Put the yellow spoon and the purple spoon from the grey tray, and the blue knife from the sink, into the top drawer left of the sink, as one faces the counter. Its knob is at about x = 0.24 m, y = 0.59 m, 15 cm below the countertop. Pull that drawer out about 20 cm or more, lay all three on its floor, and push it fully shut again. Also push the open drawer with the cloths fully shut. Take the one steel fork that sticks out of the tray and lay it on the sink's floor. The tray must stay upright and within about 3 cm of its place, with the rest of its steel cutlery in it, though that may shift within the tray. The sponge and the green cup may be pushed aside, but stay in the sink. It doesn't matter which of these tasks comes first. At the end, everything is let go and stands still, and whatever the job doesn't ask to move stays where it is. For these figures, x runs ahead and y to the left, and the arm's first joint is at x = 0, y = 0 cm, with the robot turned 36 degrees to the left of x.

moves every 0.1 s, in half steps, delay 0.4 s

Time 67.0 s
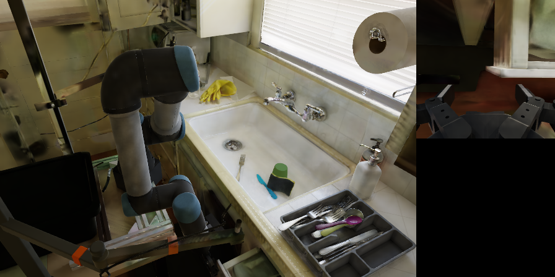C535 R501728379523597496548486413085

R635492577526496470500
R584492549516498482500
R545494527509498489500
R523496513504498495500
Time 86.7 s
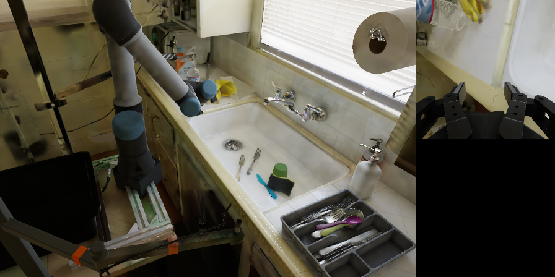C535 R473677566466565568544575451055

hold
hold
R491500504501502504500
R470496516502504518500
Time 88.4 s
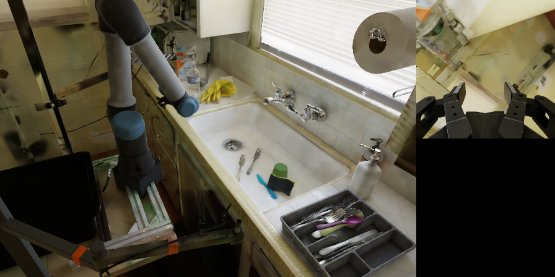C535 R429664584441509580434552446055

R439598493412544633500
R449602482419538611500
R457594476432532588500
R467574477448524562500
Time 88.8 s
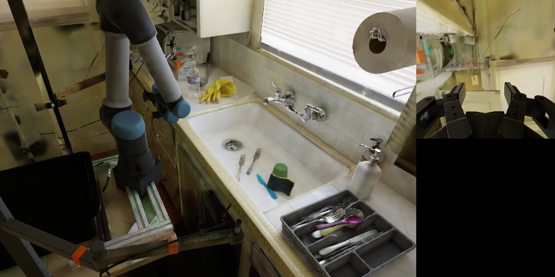C535 R418667589456498590414473457055

R479550483467516540500
R488530489481510522500
R494516495491504511500
R498510497495502506500
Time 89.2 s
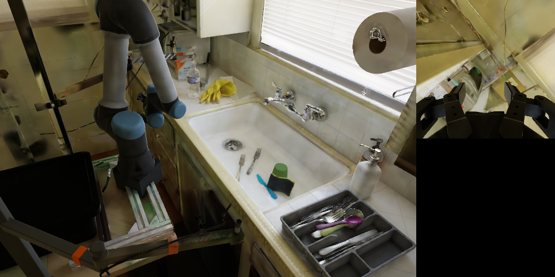C535 R412678587469511594432428486055

R499506498
R499504498
hold
hold
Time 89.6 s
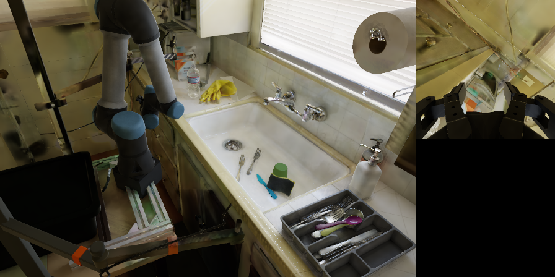C535 R410681586471515595439421494055

hold
R507508510497502502500
R518532536487506513500
R527570576472514526500
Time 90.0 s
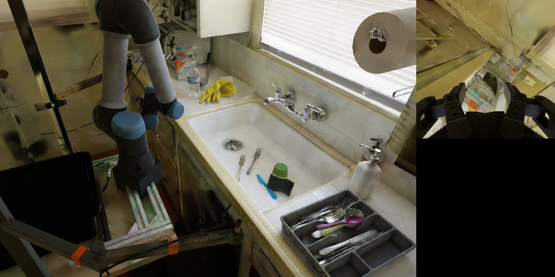C535 R410682585471516594440421495055

R532616614455522540500
R525664643441530548500
R508700654432534549500
R497664620447528536500
R482672609448528531500
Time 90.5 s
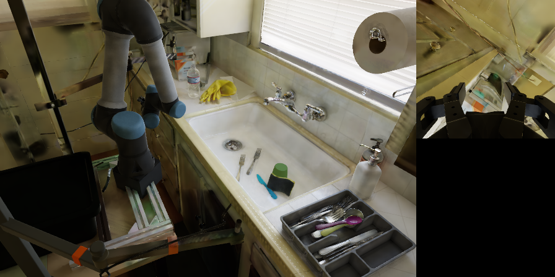C535 R412687591473521594445416503055

R472660590454526524500
R470636569462522519500
R477598547472516512500
R485560527483510507500
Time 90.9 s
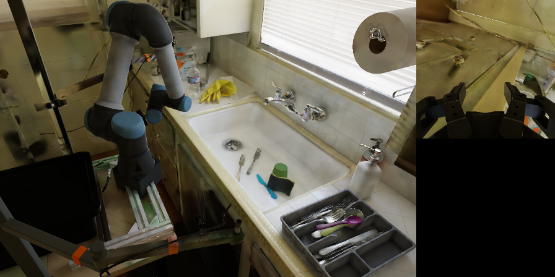C535 R414708608479540589464412531055

R491532516492506503500
R496514508
R498506504
hold
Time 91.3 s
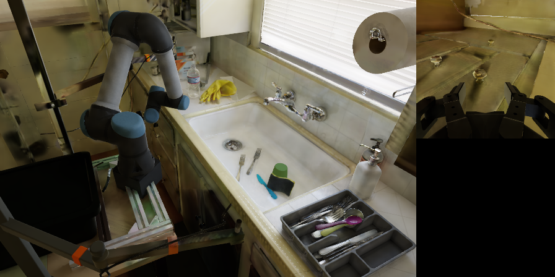C535 R411723615483552584474416547055

hold
hold
hold
hold
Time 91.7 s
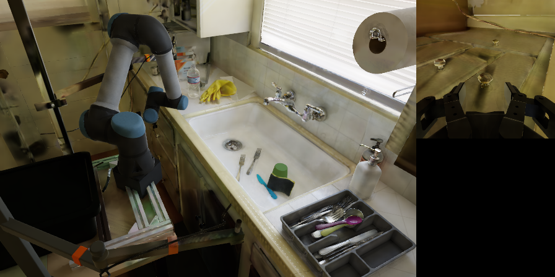C535 R410725616484553583475416548055

R498516526501504497500
R490546574503510493500
R484560598504512492500
R484554586503512493500
R487538562502508496500
R492522534
R495510518
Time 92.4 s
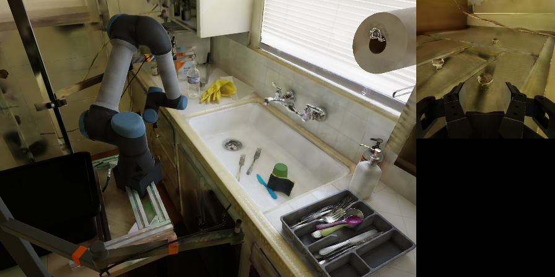C535 R410728621487552584475416548055

R497506507
hold
hold
hold
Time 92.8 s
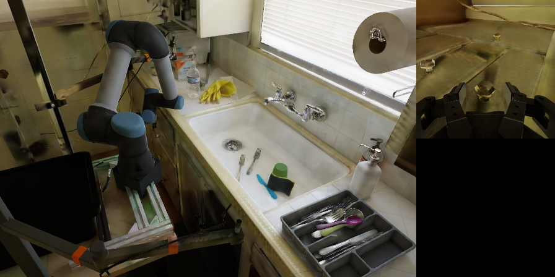C535 R408732628490552585475416548055

hold
R500498500500500500460
R499498498500500500460
R500498500500500500460
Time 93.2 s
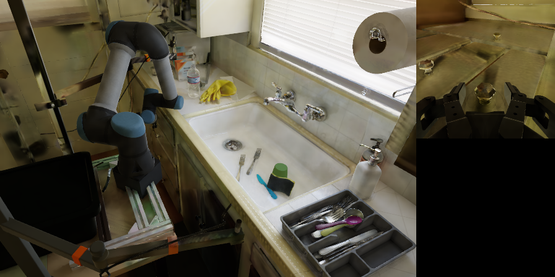C535 R408733629491552585475416548055

hold
R500498500500500500460
R499500498500500500471
R501498497500500500471
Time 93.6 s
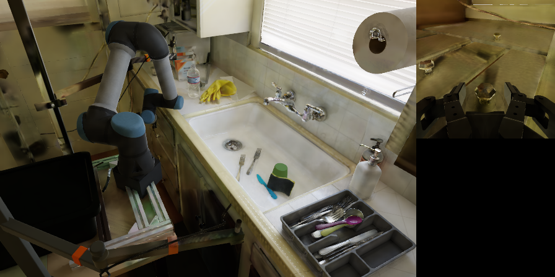C535 R408733629491552585475416548042

R501498497500500500471
hold
hold
hold
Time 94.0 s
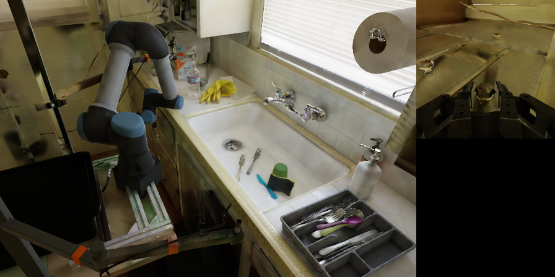C535 R408733629491552585475416548029

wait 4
R463498482498492504490
R395500446493478512490
R360500426491470516490
R374500433491474516490
R406500451493480512490
R443500469496488508490
R469500483498494504490
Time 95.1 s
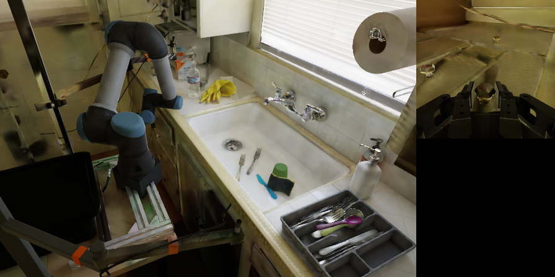C535 R402733626486553584475416548029

R483500490
R491500494
R494500495
R495500496
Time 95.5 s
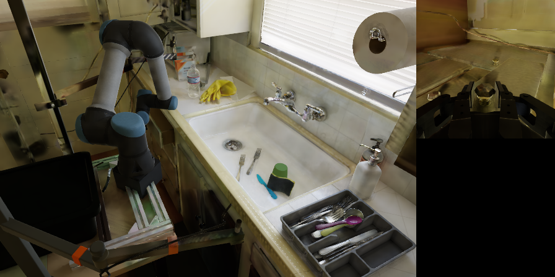C535 R392733620477554581475416548029

R495500496
R495500496
R495500496
R496500498
R498500497
R498500497
R498500497
R498500497
R498500497
R498500497498498501526
R496500498498498501526
R496500498498498501526
R498500497500500500526
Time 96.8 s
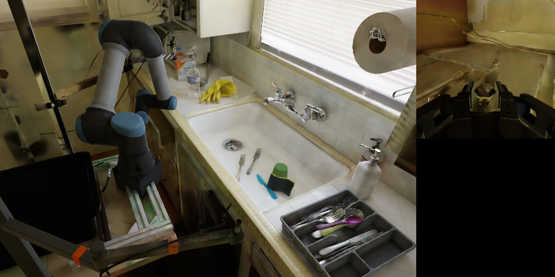C535 R391733620476554581475416548029

R499500498500500500520
R499500498500500500506
hold
hold
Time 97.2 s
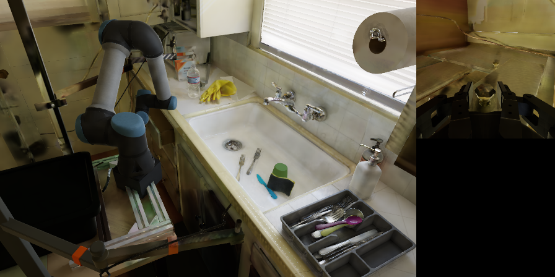C535 R390733620476554581475416548049

R502494499
R509482492493500497500
R516462482485500493500
R525438469478500489500
R532414454471500486500
R536396439467498484500
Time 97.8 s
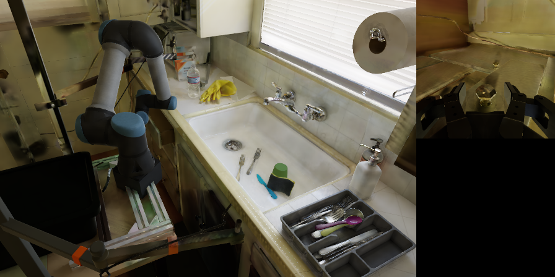C535 R390733619476554580475416549055

R538386428464498483500
R536386422465496485500
R531396425469496487500
R523418438476496490500
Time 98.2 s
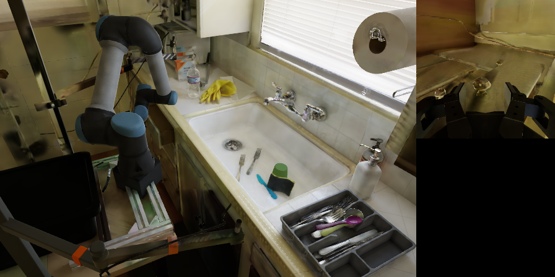C535 R393726615478563574471423557055

R515444458484498494500
R510466476491498497500
R507480488
R505488497
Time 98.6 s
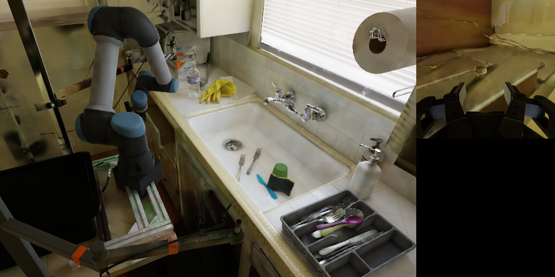C535 R397713606481574564466434566055

R504492499
R504494502
R504494502
R502496503
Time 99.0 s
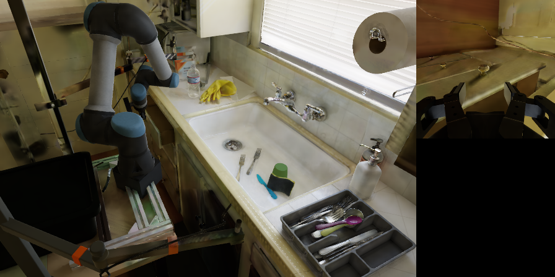C535 R397709602481577561464437569055

hold
hold
hold
R541500496493504490500
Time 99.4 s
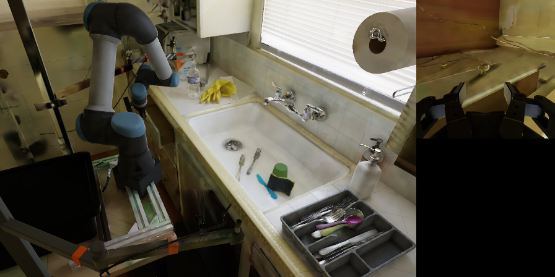C535 R398709602482577561464437569055

R619498482476510473500
R658496472469512465500
R639496473471510469500
R601496477480506477500
R558496485487504487500
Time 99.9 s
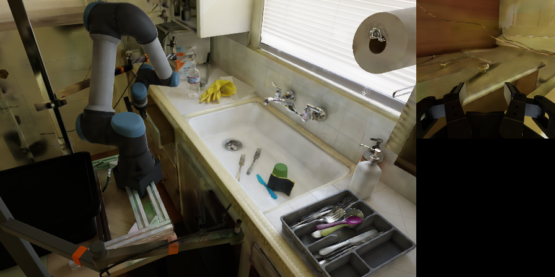C535 R400708603484578560463439570055

R529498492494502495500
R514500495
R506500498
hold
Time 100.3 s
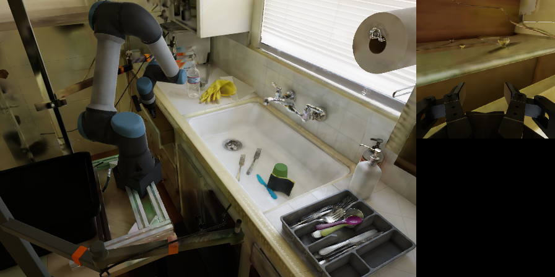C535 R416708600496586551460452578055

hold
hold
hold
R507522488492498498500
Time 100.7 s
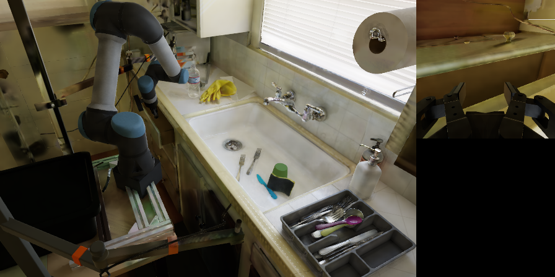C535 R418708599497586550460453578055

R520562465474494498500
R525582451464492498500
R523574455468494500500
R515554465477496499500
R507534478486498500500
R504520488493498500500
R500512493
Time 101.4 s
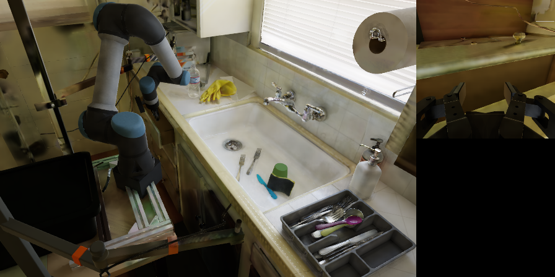C535 R420714596497591542457461582055

R499508496
R499506496
R499504498
hold
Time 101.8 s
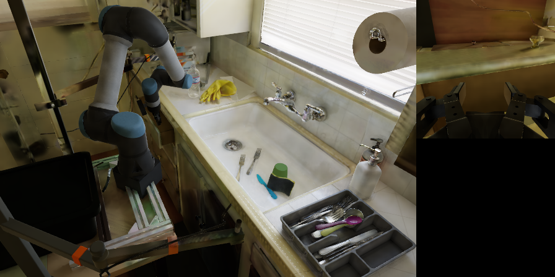C535 R421717593497593537456465583055

hold
hold
hold
R456502482498496511500
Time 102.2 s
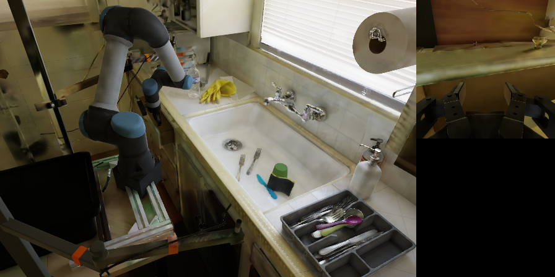C535 R421718593497593536456466583055

R362506437493484536500
R275502387487474562500
R294500396488476557500
R300492392486478558500
R364492421490486538500
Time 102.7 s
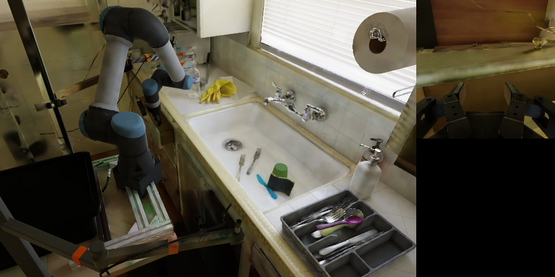C535 R419718592494593536456465583055

R412494446493492524500
R450496466495496513500
R475498481497498507500
R487500487
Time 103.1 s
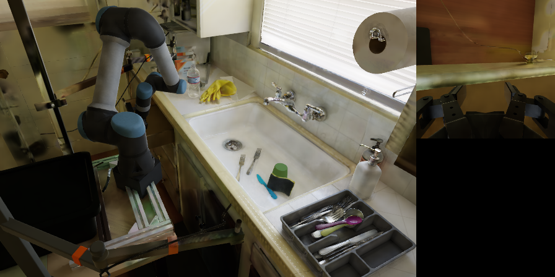C535 R394718580469590530457459580055

R492500491
R494500495
R498500497
hold
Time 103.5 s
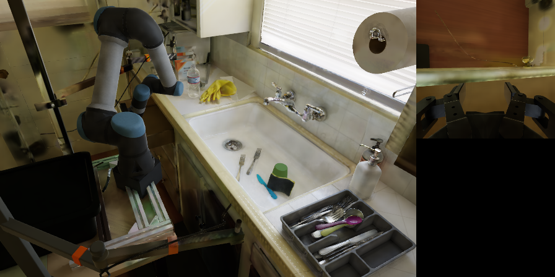C535 R389718577463589528458458580055

hold
hold
hold
R506498505501502502500
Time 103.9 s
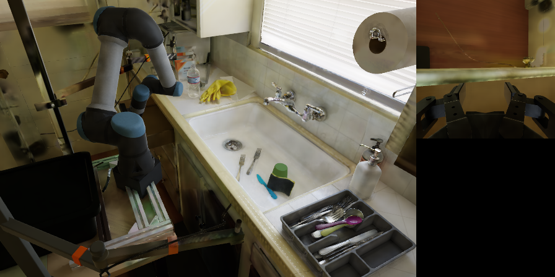C535 R388718576463589527458458580055

R519492514510508508500
R540482523520516515500
R565468535536524524500
R594448545551532528500
R618428548565540531500
R639406543578544529500
R651386530587544525500
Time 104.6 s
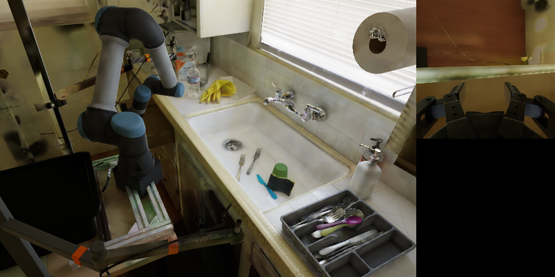C535 R390717577460586533463453580055

R656372512592544517500
R651362491592540507500
R637362474591536498500
R618368460583532490500
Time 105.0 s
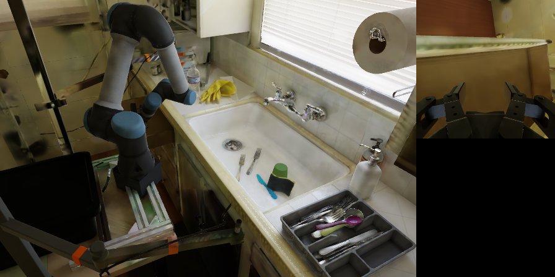C535 R404709582457567561484429568055

R593382456572526485500
R570404457558520482500
R547428466542514483500
R530454477527510489500
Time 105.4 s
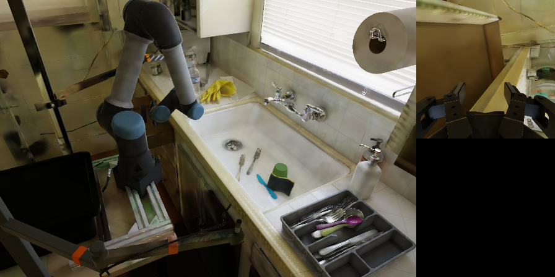C535 R422693581468537587497408538055

R518474488514506493500
R511486495508502494500
R508492497
R506496498
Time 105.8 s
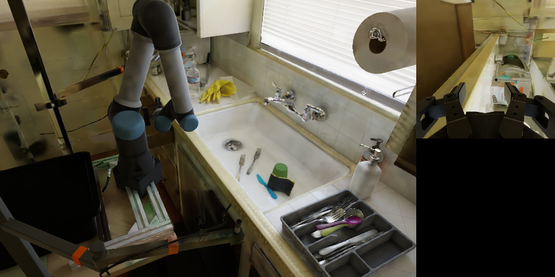C535 R430682577477518596494402517055

R504498499
hold
hold
R514494503504502495500
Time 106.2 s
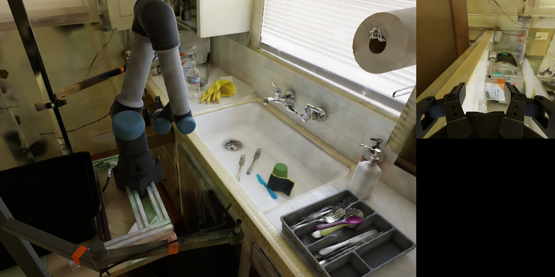C535 R431680576478515596492401514055

R545478506514502478500
R594454506529502454500
R647426499544500422500
R696404482554498388500
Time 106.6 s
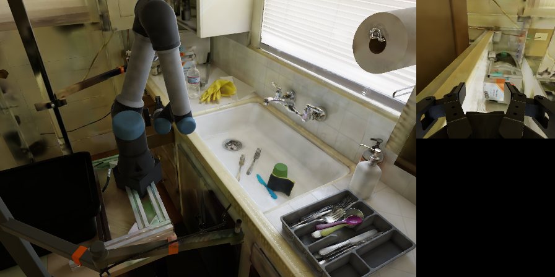C535 R431680576478515596491401513055

R734390452556494355500
R688412452543496379500
R701416418534492358500
R710428378519490339500
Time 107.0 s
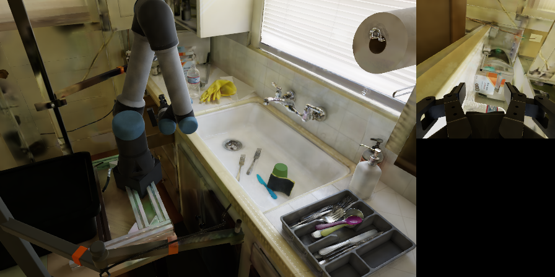C535 R444674576481506598470405500055

R667448393510492370500
R685458352497488350500
R697470310477486339500
R659480338475490372500
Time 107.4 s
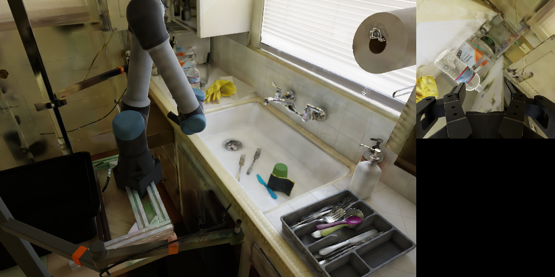C535 R469662569480498598423438483055

R674486297458488364500
R674486262442490365500
R638488304451492396500
R637484275439494396500
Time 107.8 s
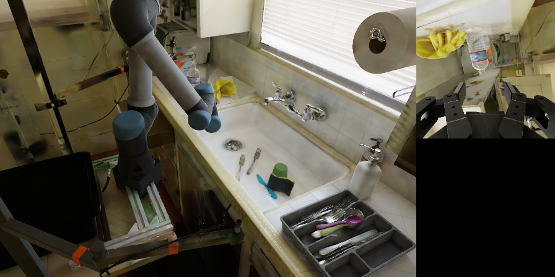C535 R492657551479513597402496479055

R624478270435494409500
R595480319447496432500
R581476328448498441500
R558478366459500458500
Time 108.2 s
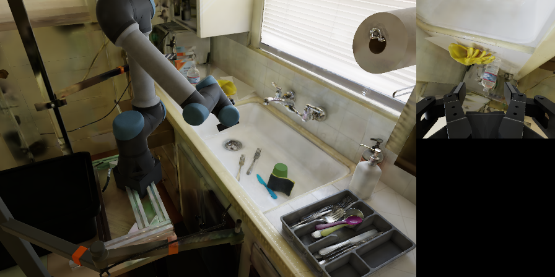C535 R510656526488540591412538472055

R539482408471500471500
R524486443480500482500
R513490469490500490500
R507494485494500495500
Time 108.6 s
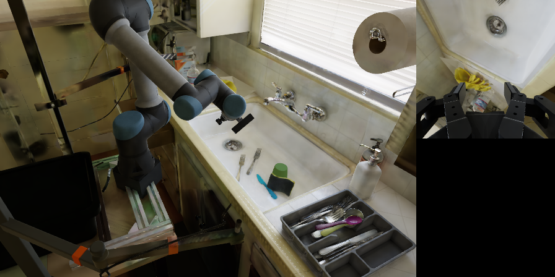C535 R522654504502561579426554460055

R504496495
R503496498
R502496499
hold
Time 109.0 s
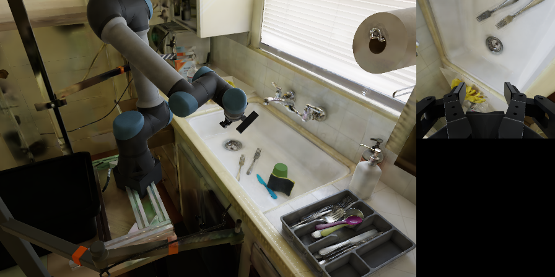C535 R525653497507567574430556455055

hold
hold
hold
R509504489498498497500
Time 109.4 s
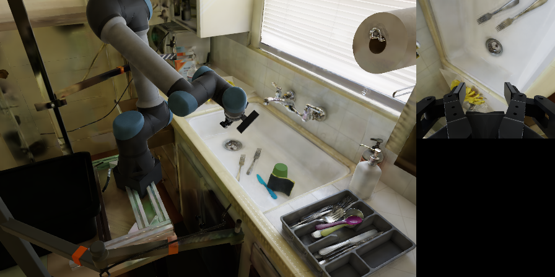C535 R525653496507568573431556455055

R537510455486488490500
R582522400469474480500
R634540334449456467500
R688558265429440459500
R660552299440448466500
R695566253427440465500
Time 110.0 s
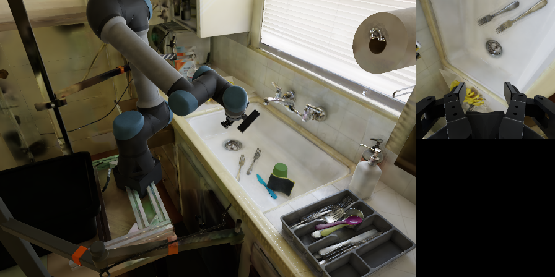C535 R527653493507570571434557451055

R644552314447456476500
R681566265433446473500
R639552320449458482500
R674568270433448480500
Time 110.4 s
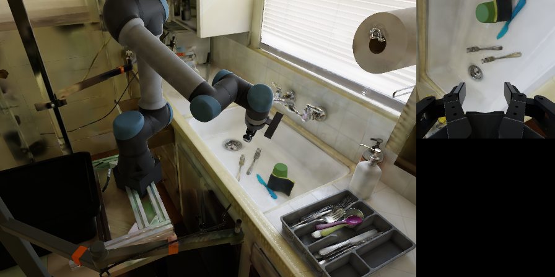C535 R547658469506585552456549425055

R633554322448460484500
R664566279437454485500
R624552333452466489500
R643562301440460490500
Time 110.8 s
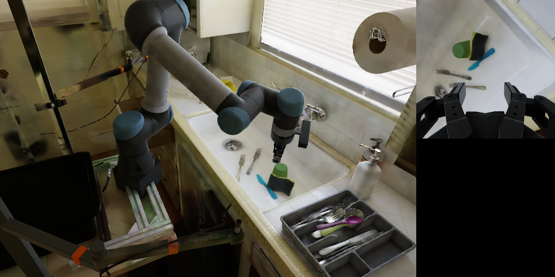C535 R566665443507595530477531408055

R646564291437460492500
R616554333449468496500
R607552345450470498500
R580542383463478499500
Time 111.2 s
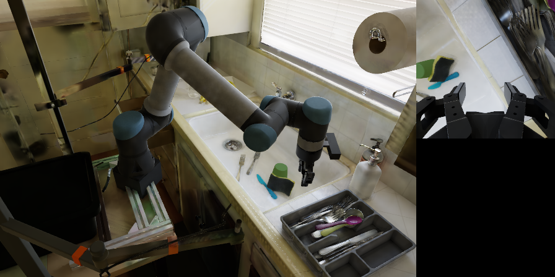C535 R584671420510599508495509401055

R554534420474486501500
R532524451484490501500
R516518474492496503500
R507516488
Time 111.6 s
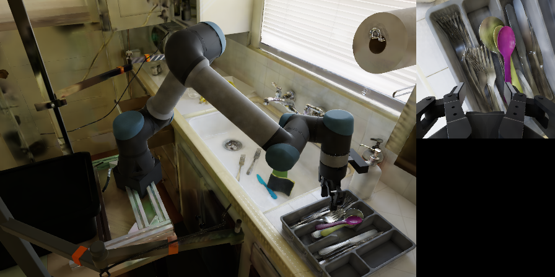C535 R599676399513598487508486401055

R502514496
R500512500
R498512501
R498508501
